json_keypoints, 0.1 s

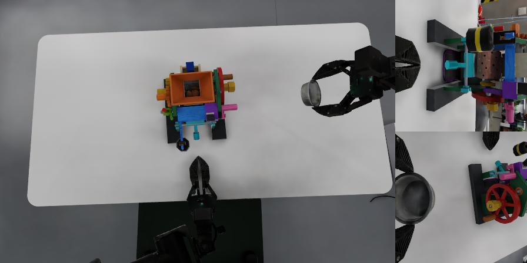R 498 -319 166, 6 58 -82, 99 -10 0, 78. L 334 -4 26, 96 5 -29, 6 -100 0, 0. Camera 284 -8 867, 17 1 -99, -3 -100 -1
{"right": {"points": [491.0, -388.4, 263.6, 449.2, -314.3, 165.7, 546.8, -324.4, 165.6]}, "left": {"points": [218.9, -10.5, 60.8, 334.1, -14.1, 26.1, 333.0, 5.9, 26.1]}}

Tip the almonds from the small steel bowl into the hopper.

{"right": {"points": [491.2, -400.3, 250.6, 455.7, -338.5, 145.4, 539.1, -347.0, 145.6]}, "left": {"points": [219.2, -10.7, 61.1, 334.4, -14.4, 26.2, 333.2, 6.0, 26.2]}}
